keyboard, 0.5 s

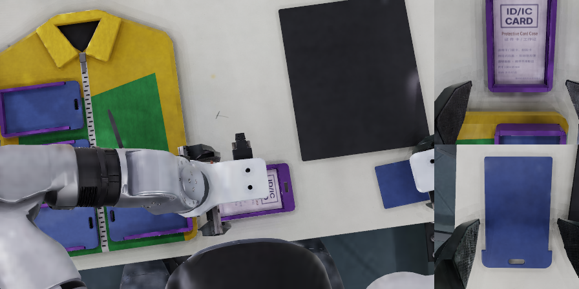R 281 970 103, -41 91 -10, -21 1 98, 67. L 7 945 82, 33 94 4, 14 0 -99, 80. Camera 987, 0 99 15, 100 0 0

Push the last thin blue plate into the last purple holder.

R> f5 s1 x20
